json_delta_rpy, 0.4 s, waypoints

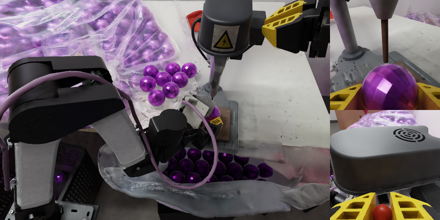R 293 -126 324, 36 88 -30, 93 -35 10, 15. L 288 -45 60, 77 -60 -22, -62 -78 0, 51. Camera -77 1 550, 60 12 -79, 12 -99 -5

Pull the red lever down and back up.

{"right": {"position": {"x": 26.8, "y": -4.4, "z": 0.2}, "rotation": {"roll": 0.3, "pitch": 12.5, "yaw": -1.5}, "grip": 0.58}, "left": {"position": {"x": 0.1, "y": 0.7, "z": 2.2}, "rotation": {"roll": 0.1, "pitch": -0.3, "yaw": -0.6}, "grip": 0.52}}
